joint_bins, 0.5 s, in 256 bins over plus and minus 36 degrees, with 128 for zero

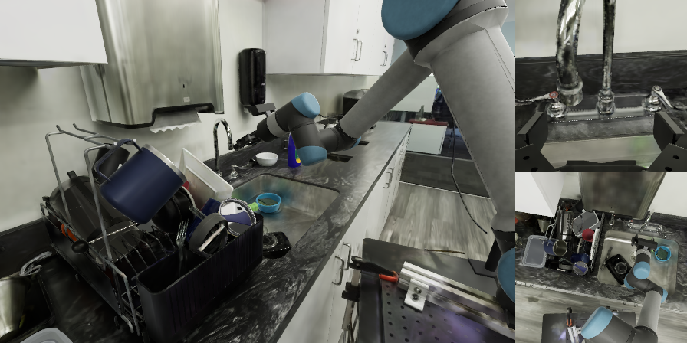R joints -204 -56 103 -194 -74 -10, 774 -119 213, 85 -8 -53, -9 -100 0, 82. Camera 242 564 432, 54 -77 -35, -82 -57 -1

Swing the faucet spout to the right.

132 136 114 134 125 130 247
